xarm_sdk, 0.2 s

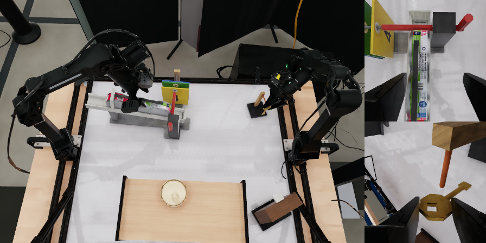R 184 -336 119, -44 62 -65, 17 -66 -73, 30. L 137 138 256, -4 -40 -92, -100 6 1, 54. Camera -303 12 1066, 40 -1 -92, 2 -100 1
right.set_servo_cartesian([184.2, -336.4, 118.6, -131.7, 10.3, 26.3])
right.set_gripper_position(321)
left.set_servo_cartesian([137.4, 138.1, 255.7, 179.2, -23.4, -93.1])
left.set_gripper_position(573)

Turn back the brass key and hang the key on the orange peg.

right.set_servo_cartesian([189.4, -337.8, 116.4, -131.2, 11.3, 25.2])
right.set_gripper_position(0)
left.set_servo_cartesian([137.3, 138.3, 255.6, 179.1, -23.3, -92.9])
left.set_gripper_position(570)
